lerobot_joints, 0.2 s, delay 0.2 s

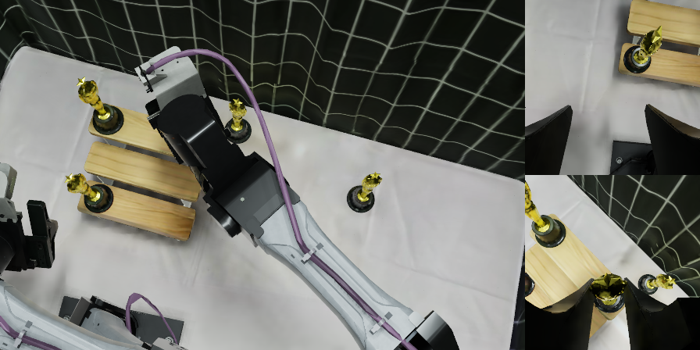R joints 54 101 93 -23 10 6, 318 171 246, 63 58 -51, 68 -73 1, 28. L joints 77 52 59 -78 45 62, 128 353 208, 74 7 -67, 11 -99 2, 70. Camera 55 -5 1057, 24 5 -97, 21 -98 0
{"right_j1.pos": 54.4, "right_j2.pos": 101.5, "right_j3.pos": 92.8, "right_j4.pos": -22.8, "right_j5.pos": 10.3, "right_j6.pos": 5.7, "right_grip.pos": 32, "left_j1.pos": 76.8, "left_j2.pos": 51.7, "left_j3.pos": 58.7, "left_j4.pos": -77.8, "left_j5.pos": 44.6, "left_j6.pos": 62.4, "left_grip.pos": 81}

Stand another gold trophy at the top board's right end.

{"right_j1.pos": 54.4, "right_j2.pos": 101.5, "right_j3.pos": 92.0, "right_j4.pos": -22.1, "right_j5.pos": 9.3, "right_j6.pos": 5.2, "right_grip.pos": 0, "left_j1.pos": 76.8, "left_j2.pos": 51.7, "left_j3.pos": 58.7, "left_j4.pos": -77.9, "left_j5.pos": 45.0, "left_j6.pos": 62.4, "left_grip.pos": 81}
